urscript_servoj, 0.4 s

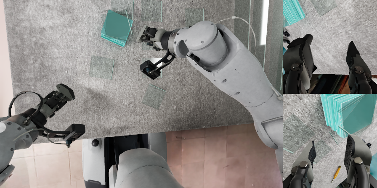R joints -33 -66 23 -78 -145 -55 -19, 480 -4 141, 23 43 -87, 43 76 49, 46. L joints 51 -2 -11 -124 122 -16 -1, 289 271 165, 41 -41 -82, -57 58 -57, 47. Camera 347 132 711, -11 -21 -97, -1 -98 21
servoj([-0.5726, -1.1593, 0.3932, -1.3620, -2.5341, -0.9663, -0.3383]) # right
rq_move(159) # right
servoj([0.8901, -0.0290, -0.1989, -2.1655, 2.1364, -0.2756, -0.0180]) # left
rq_move(156) # left

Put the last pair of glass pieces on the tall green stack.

servoj([-0.5698, -1.0297, 0.4019, -1.5177, -2.4462, -0.9780, -0.2937]) # right
rq_move(155) # right
rq_move(155) # left
